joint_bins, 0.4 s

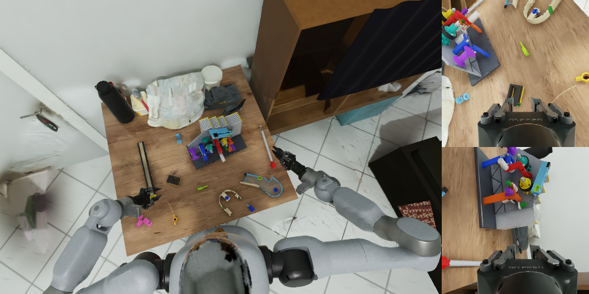R joints -90 -9 7 111 -10 13 29, 460 -294 174, 77 57 -28, 34 0 94, 26. L joints -40 26 95 -135 -2 5 51, 305 258 140, 38 -45 -81, -88 10 -47, 32. Camera 78 -21 1264, 36 -2 -93, -8 -100 -1

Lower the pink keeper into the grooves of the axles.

128 128 128 128 128 128 128 66 150 157 124 142 114 101 116 80
